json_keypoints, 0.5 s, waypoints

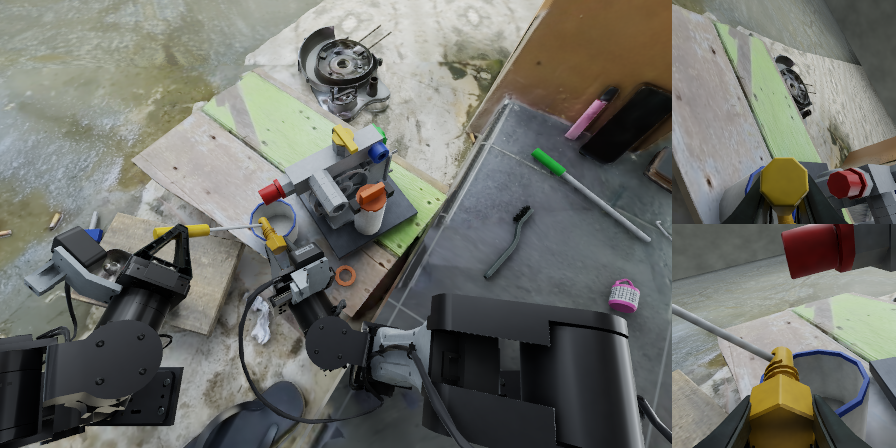R 213 90 217, 85 52 -1, 51 -84 -18, 28. L 198 207 308, 96 -8 -28, 16 -64 75, 15. Camera 54 0 692, 39 0 -92, 0 -100 0
{"right": {"points": [110.7, 27.6, 218.3, 201.0, 110.2, 220.9, 225.4, 70.0, 212.4]}, "left": {"points": [83.2, 217.4, 341.7, 200.8, 196.1, 321.5, 195.1, 218.8, 295.0]}}

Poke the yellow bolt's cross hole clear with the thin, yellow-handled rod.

{"right": {"points": [111.8, 26.9, 217.7, 209.1, 97.9, 218.1, 219.3, 81.1, 214.5]}, "left": {"points": [89.6, 205.4, 332.3, 206.2, 189.4, 306.5, 202.9, 202.2, 291.5]}}
